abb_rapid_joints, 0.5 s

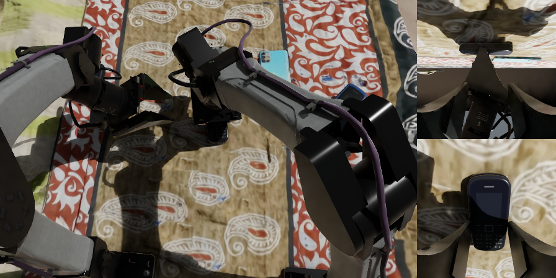R joints 39 118 87 -42 9 27, 340 26 25, 33 5 -94, 17 -99 1, 48. L joints 6 101 64 -51 36 -95, 327 135 84, 10 -58 -81, 98 18 0, 52. Camera 57 -2 646, 35 6 -94, 8 -100 -4
T_ROB_R: MoveAbsJ [38.6,118.1,86.6,-41.6,9.5,27.4], vmax, fine, tool0;
T_ROB_R: g_MoveTo 47.5;
T_ROB_L: MoveAbsJ [6.0,101.1,64.4,-50.6,35.9,-95.1], vmax, fine, tool0;
T_ROB_L: g_MoveTo 52.0;

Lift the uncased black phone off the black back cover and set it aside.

T_ROB_R: MoveAbsJ [38.5,118.1,87.3,-42.4,9.5,27.4], vmax, fine, tool0;
T_ROB_R: g_MoveTo 2.8;
T_ROB_L: g_MoveTo 51.7;
